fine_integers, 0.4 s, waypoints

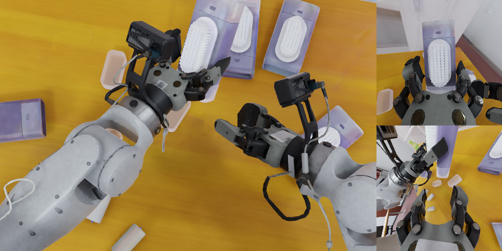R 431 -17 190, 36 86 -36, 54 -50 -68, 61. L 532 52 210, 89 -42 -19, -36 -89 28, 84. Camera 215 5 996, 23 5 -97, 22 -98 0
43103,-1701,19013,-19823,-3700,-7548,6102,53230,5162,20978,21218,-1601,16297,8373

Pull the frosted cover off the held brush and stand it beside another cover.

43101,-1717,19007,-19809,-3702,-7532,6012,51503,4716,22148,19902,-1916,16876,4288
